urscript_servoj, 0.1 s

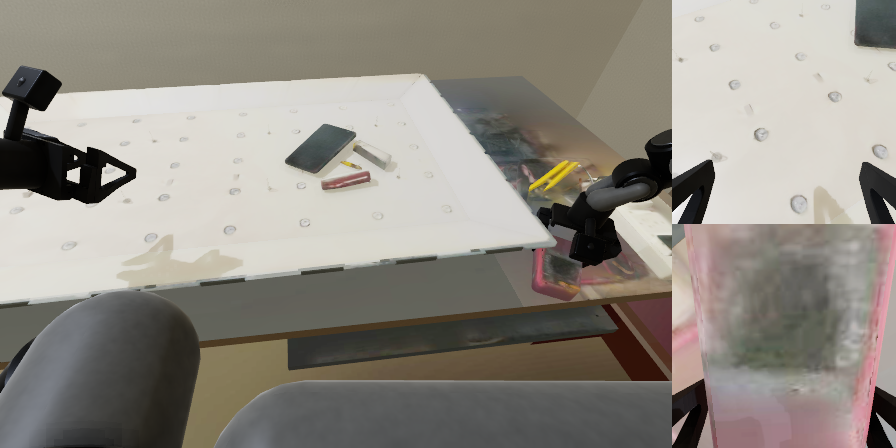R joints -44 41 -25 -46 -72 -77 -47, 488 -392 21, -8 5 -100, 45 89 1, 89. L joints 20 51 66 -137 41 70 -55, 456 395 258, 76 -31 -57, -38 -92 0, 89. Torso joints 706. Base. Camera 63 60 544, 70 0 -72, 0 -100 0
servoj([-0.7633, 0.7132, -0.4436, -0.8092, -1.2542, -1.3462, -0.8129]) # right
rq_move(3) # right
servoj([0.3551, 0.8948, 1.1562, -2.3989, 0.7072, 1.2139, -0.9570]) # left
rq_move(2) # left
set_torso([0.706])
set_base([0.000, 0.000, 0.0000])

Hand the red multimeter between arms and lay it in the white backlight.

servoj([-0.7590, 0.7075, -0.4322, -0.8134, -1.2733, -1.3487, -0.8066]) # right
rq_move(119) # right
set_base([0.000, 0.000, -0.0005])
